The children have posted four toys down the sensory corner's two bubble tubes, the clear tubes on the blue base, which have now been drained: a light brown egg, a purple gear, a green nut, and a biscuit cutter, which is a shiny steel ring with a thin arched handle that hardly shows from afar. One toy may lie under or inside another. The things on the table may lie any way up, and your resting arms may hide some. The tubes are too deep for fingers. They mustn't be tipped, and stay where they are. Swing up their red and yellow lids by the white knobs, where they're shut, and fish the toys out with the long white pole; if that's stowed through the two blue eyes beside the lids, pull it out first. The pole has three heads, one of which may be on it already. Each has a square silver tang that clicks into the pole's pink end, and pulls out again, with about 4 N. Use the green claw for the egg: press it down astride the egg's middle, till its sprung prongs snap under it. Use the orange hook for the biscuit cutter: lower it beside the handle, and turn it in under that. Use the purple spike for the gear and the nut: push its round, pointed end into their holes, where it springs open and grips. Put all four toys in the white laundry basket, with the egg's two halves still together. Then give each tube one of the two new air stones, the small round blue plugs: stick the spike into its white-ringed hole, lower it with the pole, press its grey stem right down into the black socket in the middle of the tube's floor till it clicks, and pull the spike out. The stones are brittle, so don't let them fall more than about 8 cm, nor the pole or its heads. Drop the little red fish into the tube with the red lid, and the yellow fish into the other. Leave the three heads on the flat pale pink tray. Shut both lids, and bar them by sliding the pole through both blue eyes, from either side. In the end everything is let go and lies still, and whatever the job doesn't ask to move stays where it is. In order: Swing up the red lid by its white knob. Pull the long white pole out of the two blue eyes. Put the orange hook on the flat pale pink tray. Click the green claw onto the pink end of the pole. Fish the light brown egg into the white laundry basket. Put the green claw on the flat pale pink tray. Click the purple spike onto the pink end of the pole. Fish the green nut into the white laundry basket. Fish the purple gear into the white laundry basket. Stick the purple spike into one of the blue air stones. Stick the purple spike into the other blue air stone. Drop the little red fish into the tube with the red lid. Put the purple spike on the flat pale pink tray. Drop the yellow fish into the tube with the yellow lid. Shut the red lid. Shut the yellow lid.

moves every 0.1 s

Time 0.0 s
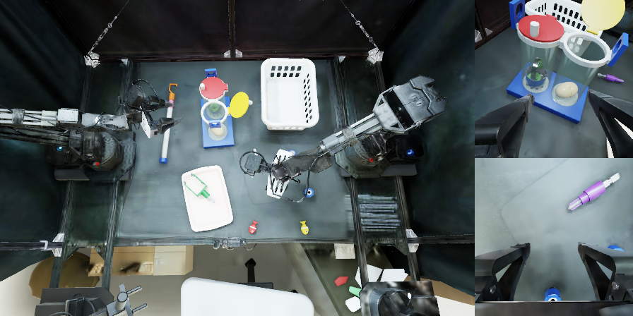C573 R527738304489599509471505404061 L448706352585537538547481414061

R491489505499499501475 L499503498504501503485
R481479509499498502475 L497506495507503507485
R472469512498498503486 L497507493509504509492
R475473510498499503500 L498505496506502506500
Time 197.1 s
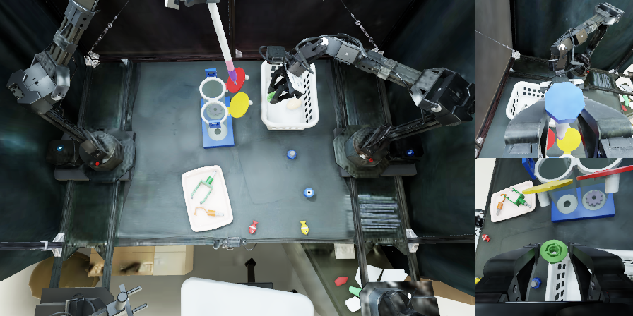C573 R522699361442576471510472405034 L487619379593537504512481403014

R516516511506491490490 L488504492510494509490
R520520513507489488490 L487513494511491511490
R515514511505492491490 L490512493508494509490
R515514511505491490490 L492521494507495508490
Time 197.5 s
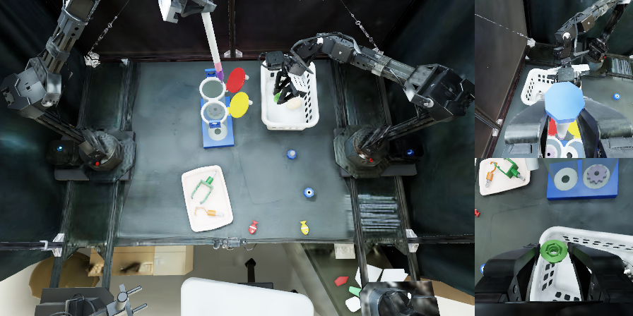C573 R527705363454584470516475405034 L484622376588545514520492402014

R518518513507489488490 L490532500507493509490
R515514512506491490490 L492525501506494507490
R516517512506491490490 L496527498504497504490
R520521513507489488490 L499532498
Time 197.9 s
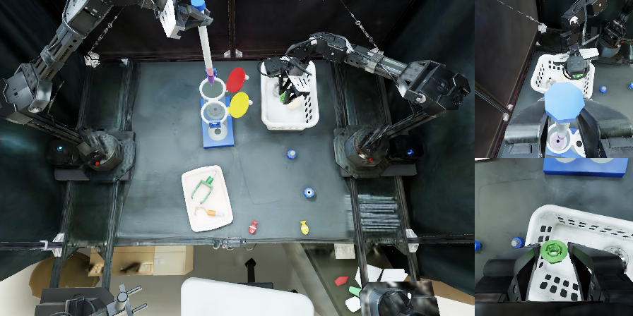C573 R534713367471591471525478406034 L481634377583552523526500404014

R514515511506492491490 L500524499
R510521507504494494490 L500522499
R508530503503495495490 L500524499
R509538502503495495490 L501528499
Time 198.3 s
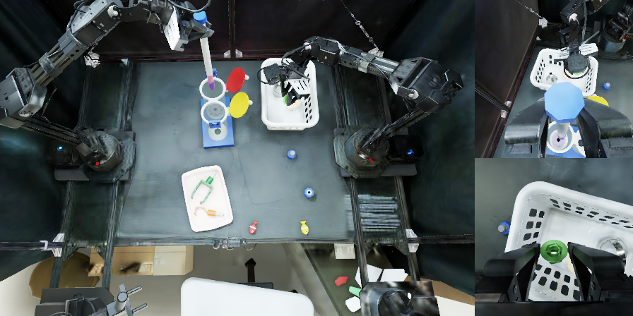C573 R538722370480595474529480406034 L481643377582552523527501404014

R506540501502496496490 L501532499
R502541498501497498490 L501537499
R500539497 L500537500
R500535497 L500537501
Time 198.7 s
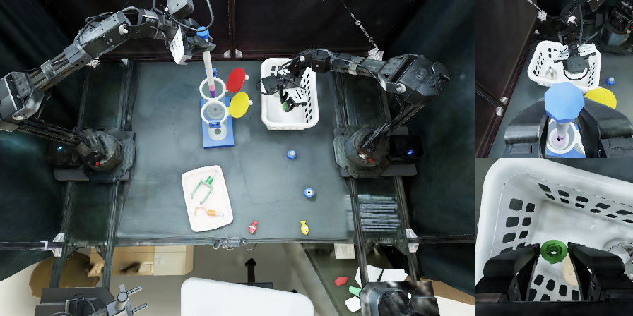C573 R539736371483595475530481407034 L481656377582552523526501404014

R499530497 L500533500
R499524497 L500528501
R500520497 L500523501
R500514497 L499515501
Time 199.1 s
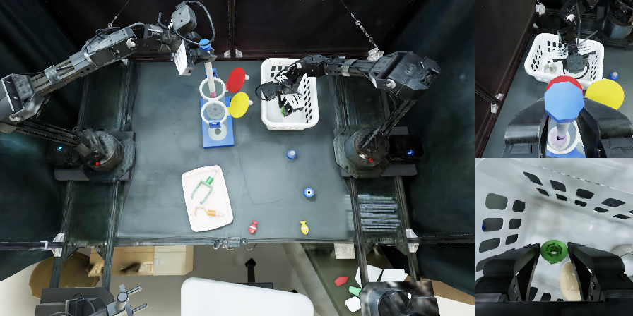C573 R539744371483595475530481407034 L481666376582552523526501403014

R500510498 L499511501
R500508497 L500511501
R500507497 L500510501
R500506498 L500508501
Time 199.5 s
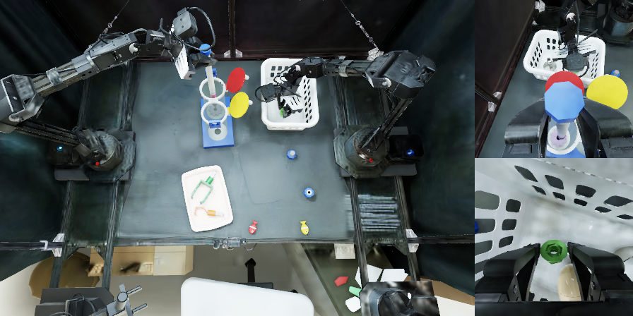C573 R539747371483595475530481407034 L481670376583552523526500403014

R500505497 L500507501
R501505497 L500507502
R500504497 L500506501
R500504498 L499506502
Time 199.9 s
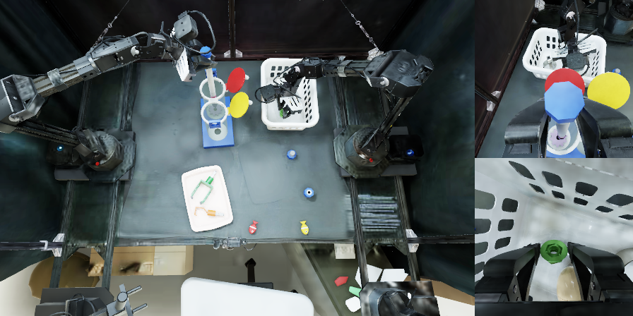C573 R539749371483595475530481407034 L481673376583552523526500403014

R500504497 L499505502
R500502497501498500515 L500502501
R501501497501498500515
R501500497500498500513
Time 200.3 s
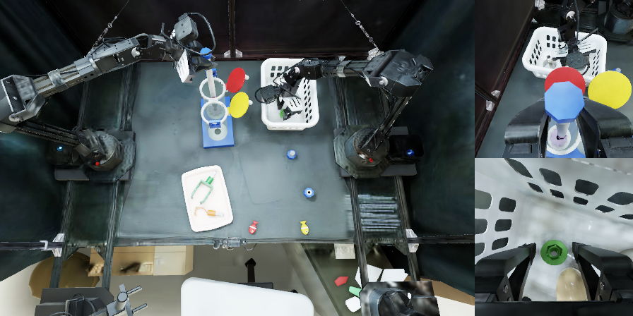C573 R539750371483595475530481407047 L481674376583552523526500403014

R500499497
R500499497
R500499498
R500500498
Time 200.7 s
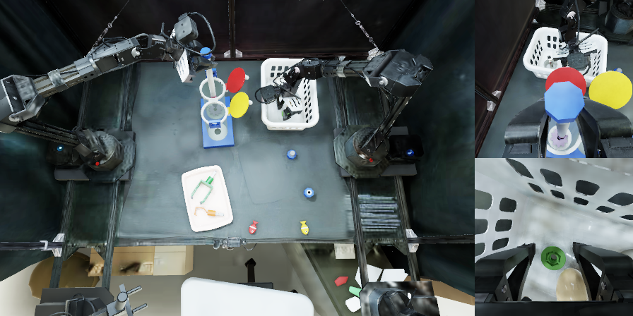C573 R539750371483595475530481407047 L481674377583551523526501404014

R500500498
R501500498
R501500498
R501500498
R500499498
R500499497
R500499498
R500500498
R501500498
R500499498
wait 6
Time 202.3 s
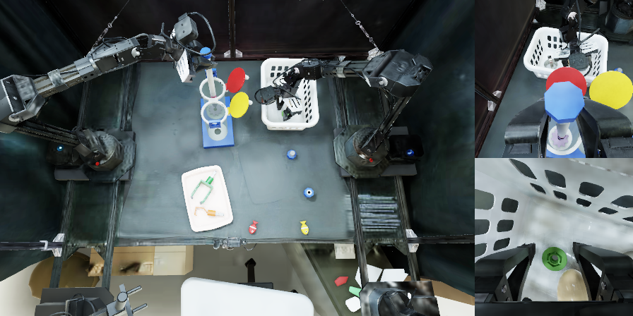C573 R539750370483595475531481407047 L481674377583551523526501404014

hold
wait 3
L498502502
L497506504500499500490
L497508505
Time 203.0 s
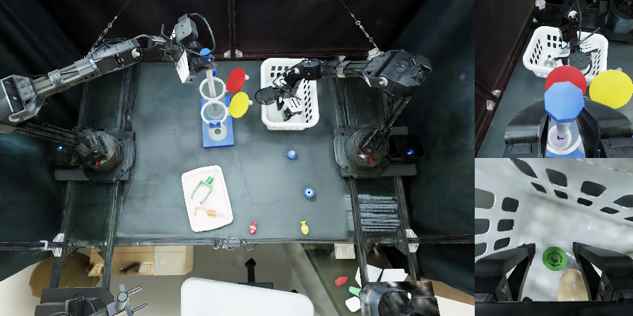C573 R539750370484595475532481407047 L480675377583551523527501404014

L498509505
L499506503
L499505502
L499507502
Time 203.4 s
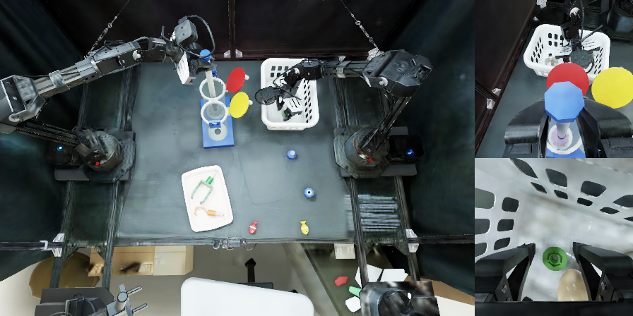C573 R539750370484595475532481407047 L480677377583551524527501404014

L499507502
L499507502
L499509502
L500506502
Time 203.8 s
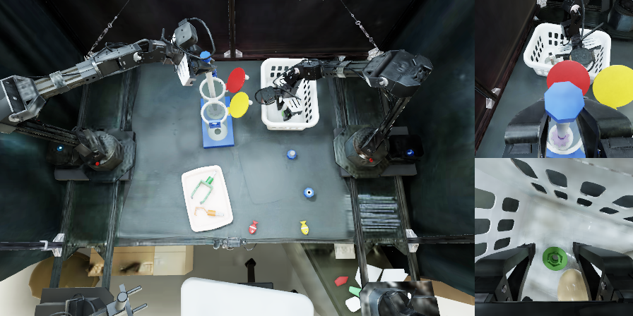C573 R539750370483595475532481407047 L480678377583551524527501404014

L500505502
L500505501
L499505502
L499505502
L499505502
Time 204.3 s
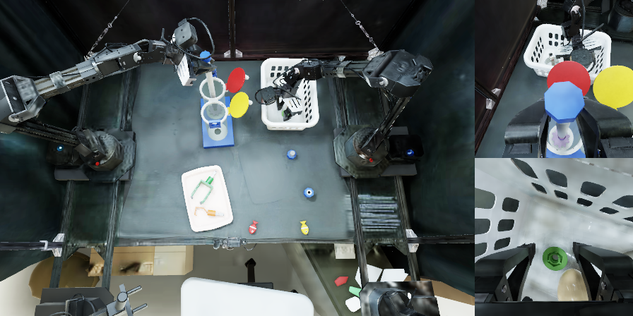C573 R539750370483595475532481407047 L480678377583550524527501404014

L499505501
L499505501
L500505501
L499505501
L499505501
L499505501
L499505501
L500505501
L500505501
L500500501
L499496501
L500493502
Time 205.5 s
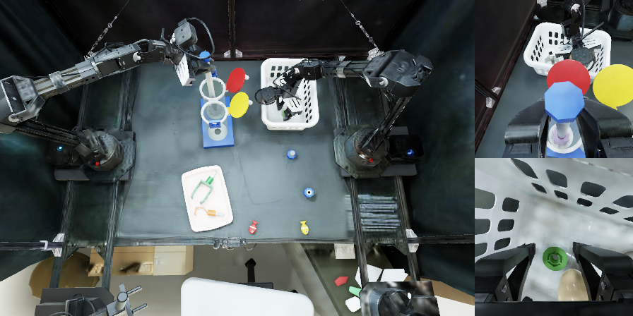C573 R539750370483595475532481407047 L480678377582552524527501404014

L500491504
L501494505
L501499505
L502501504
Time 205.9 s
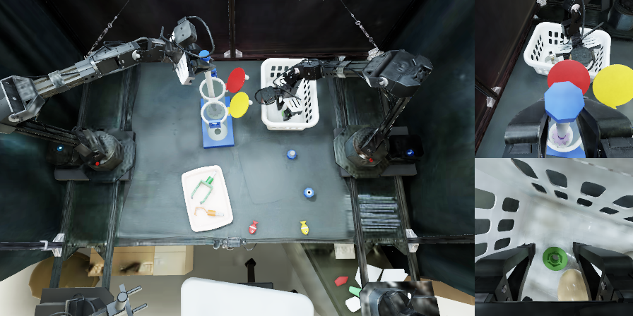C573 R539750370483595475532481407047 L479677377582552524527501404014

L502504503
L501509503
L500510503
L500509503
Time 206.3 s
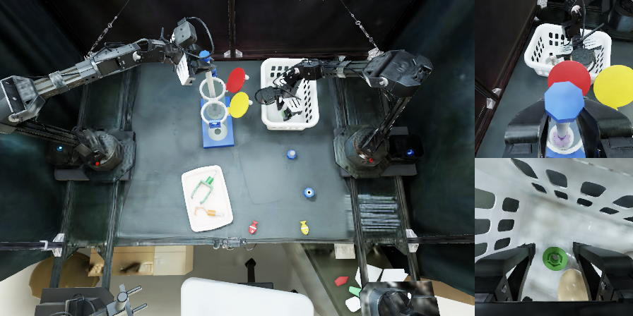C573 R539750370483595475532481407047 L480678377583551524527501404014

L500506503
L501505502
L500505503
L500505503
L500506502
L500505502
L500506502
L500506503
L500506503
L500505502
L500505503
L500505503
L500505502
L500505503
L500506503
L499506503
L497505502
L496505501
L495504500
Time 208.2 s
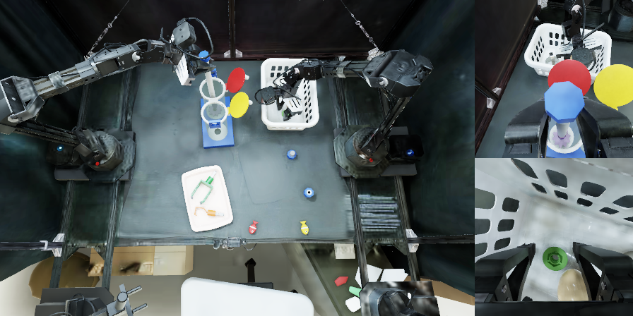C573 R539750370483595475532481407047 L479678377583550524527501404014

L497504501
L498504502
L498504502
L498506501
L499505501
L499505501
L499505501
L499504501
L499504501
L499504501
L499505501
L499504501
L499505502
L498505501
L499504501
L499505502
L499505501
L499505501
L499505501
L499504501
L499503502
L499504502
L499505502
L499505502
L499500502
L499495501
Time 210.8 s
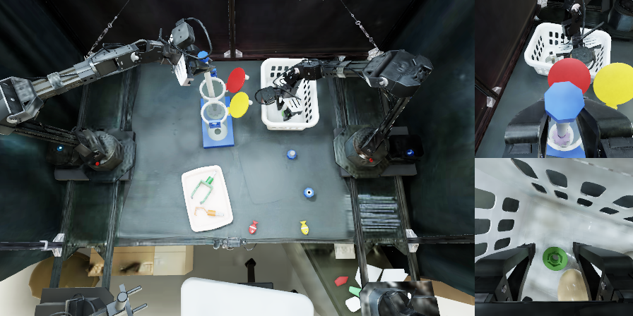C573 R539750370483595475532481407048 L478678377583550524527501404014

L499490502
L501486502
L502489503
L501495503
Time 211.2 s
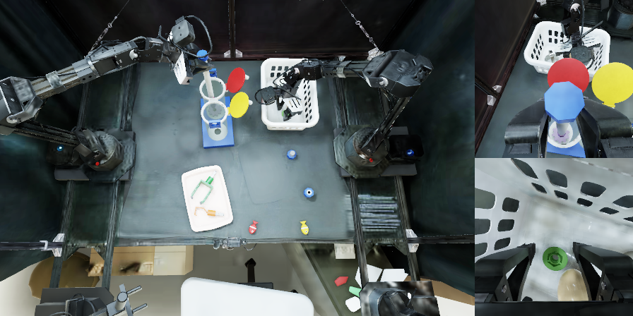C573 R539750370483595475532481407048 L478677377582552523527501404014

L501497503
L501496503
L501498503
L501497502
L501498503
L501497503
L501498503
L501497503
L501498503
L500499503
L500498503
L501498503
L500497503
L501499502
L501499504
L500499505500499500490
